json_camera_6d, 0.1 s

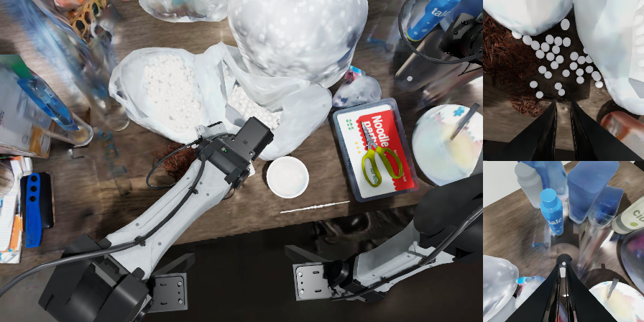R 441 -249 630, 22 -41 88, 92 39 -5, 11. L -35 18 724, -7 2 100, 91 -40 7, 22. Camera 762, 1 -19 -98
{"right": {"position": [0.441, -0.249, 0.630], "rotation": [0.328, -0.821, -0.468, 0.918, 0.394, -0.049], "gripper": 0.011}, "left": {"position": [-0.035, 0.018, 0.724], "rotation": [-0.399, -0.917, -0.007, 0.915, -0.398, 0.070], "gripper": 0.022}}

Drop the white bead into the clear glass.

{"right": {"position": [0.442, -0.251, 0.638], "rotation": [0.323, -0.828, -0.458, 0.918, 0.392, -0.062], "gripper": 0.009}, "left": {"position": [-0.036, 0.020, 0.725], "rotation": [-0.401, -0.916, -0.013, 0.913, -0.401, 0.082], "gripper": 0.022}}
